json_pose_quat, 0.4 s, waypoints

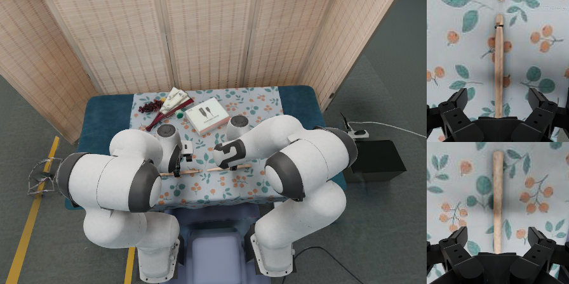R 355 -92 86, -3 4 -100, -100 -8 3, 83. L 337 167 87, 1 -1 -100, -100 -8 -1, 83. Camera -166 21 1175, 50 -3 -86, -5 -100 0
{"right": {"position": [0.355, -0.092, 0.086], "rotation": [0.005, -0.733, 0.680, 0.028], "gripper": 0.083}, "left": {"position": [0.337, 0.167, 0.087], "rotation": [0.001, -0.735, 0.678, -0.005], "gripper": 0.083}}

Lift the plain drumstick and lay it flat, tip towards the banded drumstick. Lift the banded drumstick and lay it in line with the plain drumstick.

{"right": {"position": [0.353, -0.094, 0.148], "rotation": [0.003, -0.733, 0.680, 0.028], "gripper": 0.085}, "left": {"position": [0.334, 0.167, 0.150], "rotation": [-0.002, -0.732, 0.681, -0.002], "gripper": 0.085}}
